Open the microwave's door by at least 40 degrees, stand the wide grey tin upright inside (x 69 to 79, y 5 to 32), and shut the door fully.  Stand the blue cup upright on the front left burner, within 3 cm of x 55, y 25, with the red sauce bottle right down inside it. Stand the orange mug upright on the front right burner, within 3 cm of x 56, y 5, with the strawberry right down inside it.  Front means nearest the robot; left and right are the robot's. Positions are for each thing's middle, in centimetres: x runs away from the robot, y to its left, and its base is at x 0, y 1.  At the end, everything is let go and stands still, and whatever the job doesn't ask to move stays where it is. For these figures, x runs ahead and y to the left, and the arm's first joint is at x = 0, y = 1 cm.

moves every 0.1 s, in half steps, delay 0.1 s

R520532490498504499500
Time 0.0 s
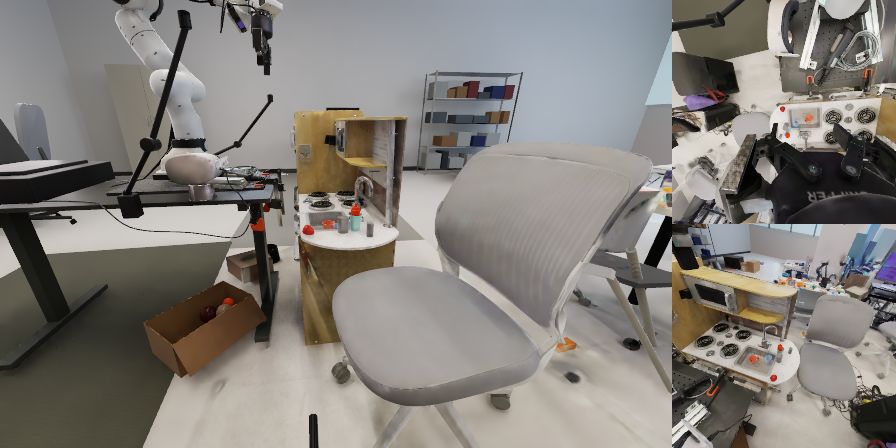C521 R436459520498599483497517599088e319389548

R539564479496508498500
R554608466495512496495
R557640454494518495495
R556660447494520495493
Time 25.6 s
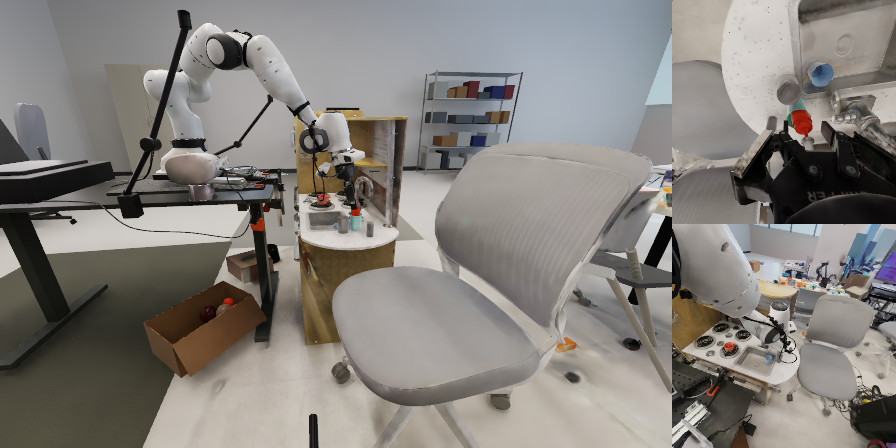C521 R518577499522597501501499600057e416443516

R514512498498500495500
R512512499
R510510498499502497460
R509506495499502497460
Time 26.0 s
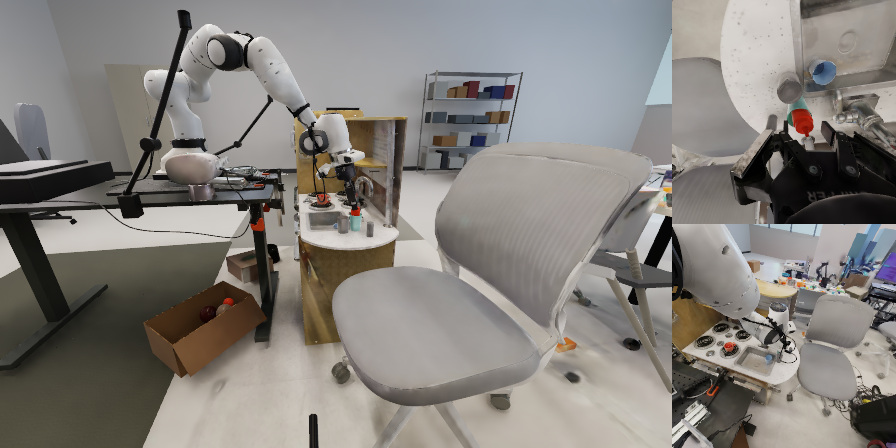C521 R519578498524597500501500600057e416443516

R506502496499502497460
R505498498500502500460
R502498501500502500465
R499500502502502501471
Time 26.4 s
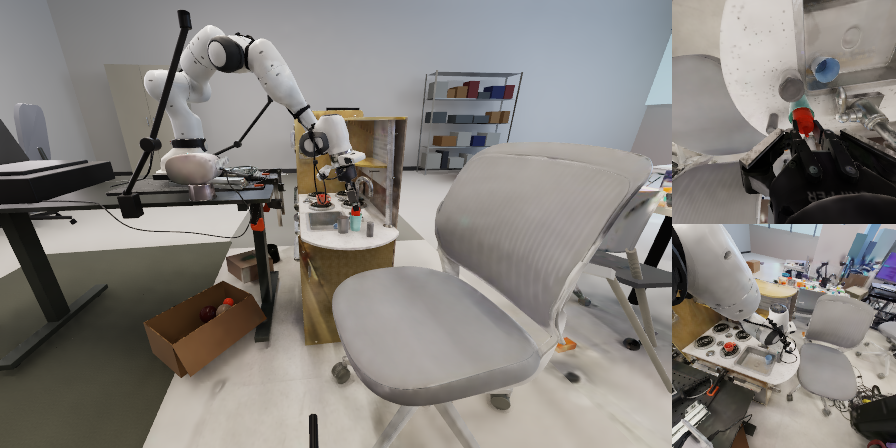C521 R520578498526597499501500600030e417445516

R496502503501502503471
R497500501501502503472
hold
hold
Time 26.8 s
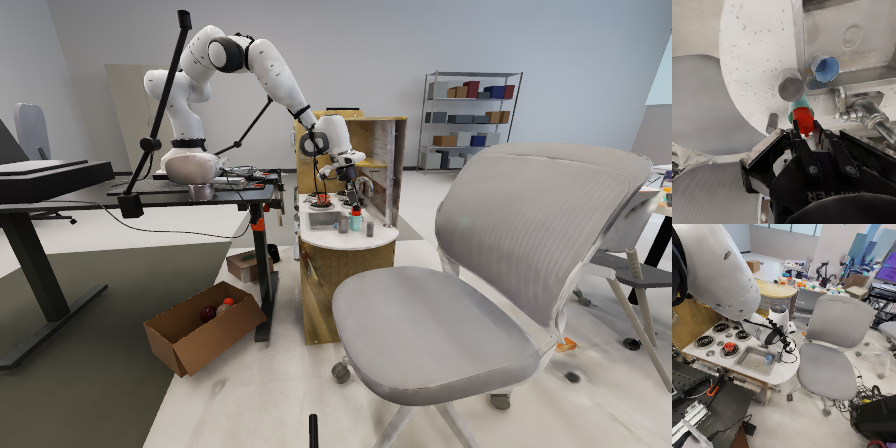C521 R520578498526597499502500600029e417445516

hold
R496500500
R488468503
R477438507
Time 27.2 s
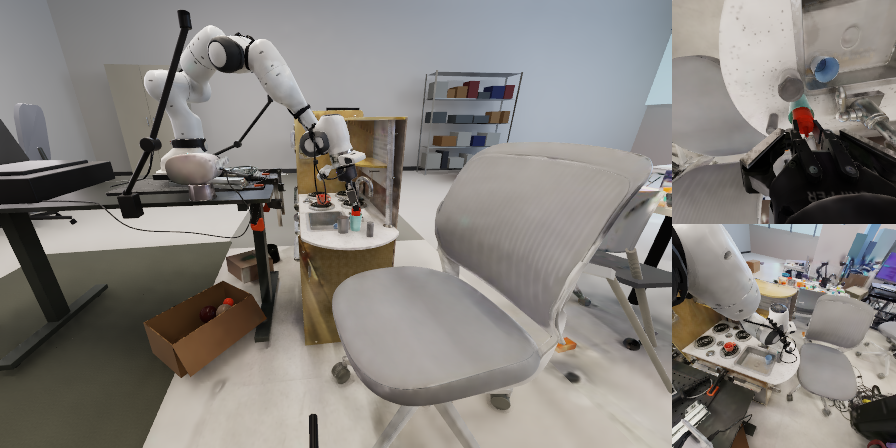C521 R520578498525597500502500600029e417444517

R477410507
R474390508
R471372510
R466362510
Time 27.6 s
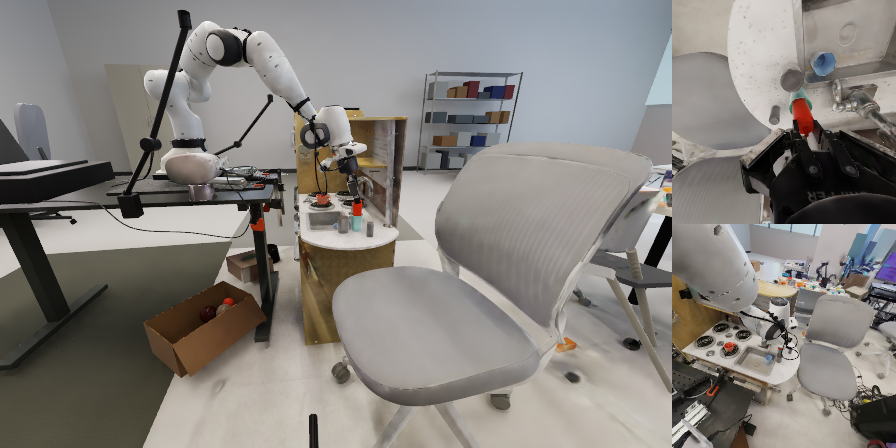C521 R522571497526597499502501600029e416440517

R449374518503496504490
R431390525503492504490
R404434539503486504490
R386474548502480505490
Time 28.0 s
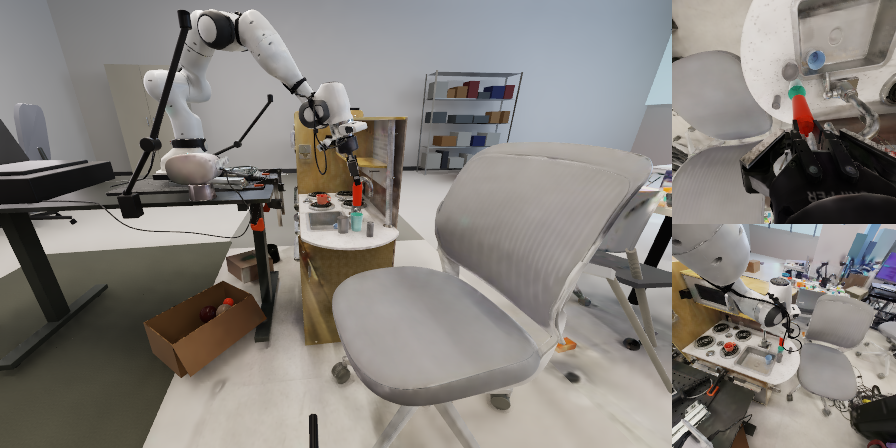C521 R520552498526597498502501600029e410427519

R395528552503476504490
R419568554501476498490
R451596547502478496490
R476614542501480494490
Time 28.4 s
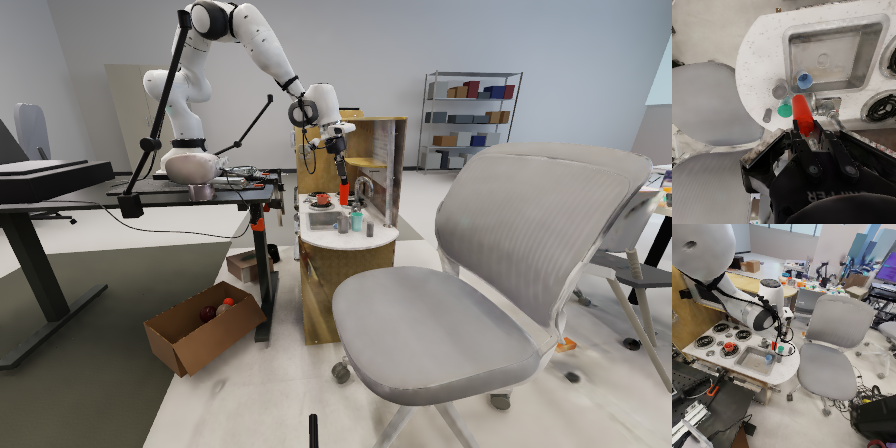C521 R508556505522598501494500600029e407422519

R496606531501482494490
R505596522499486493490
R502568510497488492490
R496546505497490492490
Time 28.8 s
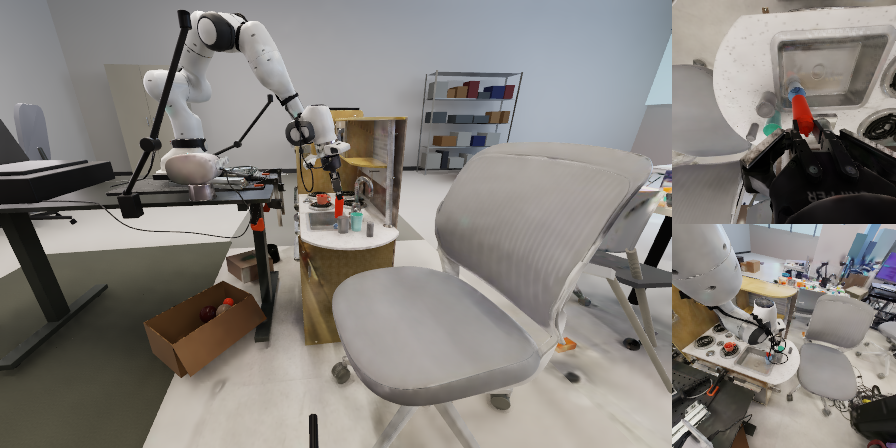C521 R504572511521598504490498599029e411429518

R496522498497492492490
R499504497496492494490
R504496497496492494490
R504492497496492494490
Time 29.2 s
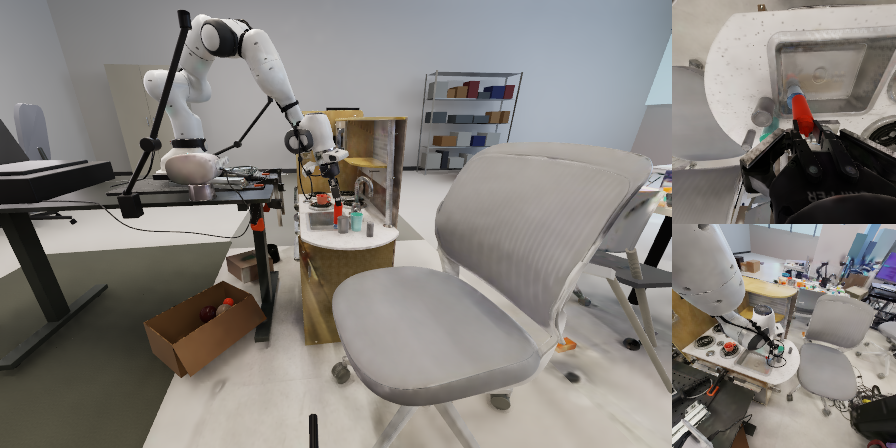C521 R503577511522597505489498599029e413433517

R504492497496492494490
R504492497496492494490
R501494498496494494490
R497496501497496496490
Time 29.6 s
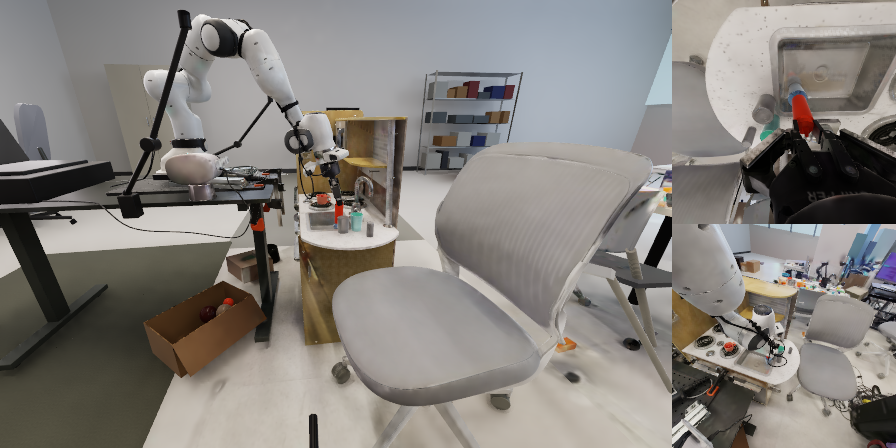C521 R504577511524597504487499599029e413433517

R495498502
R492498503
R495498502
R496496500
